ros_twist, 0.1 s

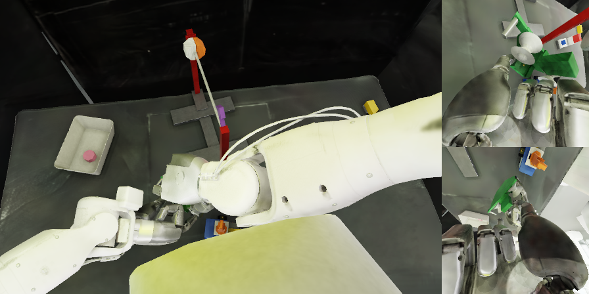R 344 83 201, 16 5 -99, -66 -74 -14, 52, tips -55 -65 201, -52 -127 200, -27 -77 97, -7 -79 92, 11 -86 82. L 359 97 97, 71 -56 -42, -67 -73 -14, 45, tips -52 67 197, -53 124 198, -27 78 98, -6 80 93, 13 86 84. Camera 171 32 800, 41 -7 -91, -17 -99 0

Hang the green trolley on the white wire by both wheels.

right_twist: {linear: {x: -0.001, y: 0.004, z: -0.005}, angular: {x: -0.08, y: -0.06, z: 0.07}}
right_gripper: {position: 0.054}
right_thumb: {thumb_x: 0.000, thumb_y: 0.000, thumb_z: 0.000}
right_index: {index_x: 0.000, index_y: 0.000, index_z: 0.000}
right_middle: {middle_x: 0.000, middle_y: 0.000, middle_z: 0.000}
right_ring: {ring_x: 0.000, ring_y: 0.000, ring_z: 0.000}
right_little: {little_x: 0.000, little_y: 0.000, little_z: 0.000}
left_twist: {linear: {x: 0.000, y: 0.000, z: 0.000}, angular: {x: 0.00, y: 0.00, z: 0.00}}
left_gripper: {position: 0.000}
left_thumb: {thumb_x: 0.000, thumb_y: 0.000, thumb_z: 0.000}
left_index: {index_x: 0.000, index_y: 0.000, index_z: 0.000}
left_middle: {middle_x: 0.000, middle_y: 0.000, middle_z: 0.000}
left_ring: {ring_x: 0.000, ring_y: 0.000, ring_z: 0.000}
left_little: {little_x: 0.000, little_y: 0.000, little_z: 0.000}
